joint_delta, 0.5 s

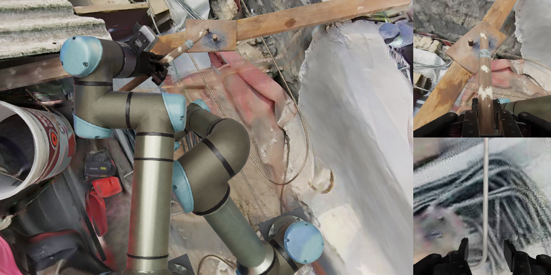R joints 107 -41 101 -160 -92 127, 593 100 -35, 18 2 -98, 93 -34 16, 50. L joints 66 -85 79 -105 -112 -136, 571 -12 536, 14 -48 -87, -95 -30 2, 22. Camera 172 21 1499, 18 -7 -98, -37 -93 0

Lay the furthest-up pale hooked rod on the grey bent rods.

R502510494497497502451 L500500500500500500478
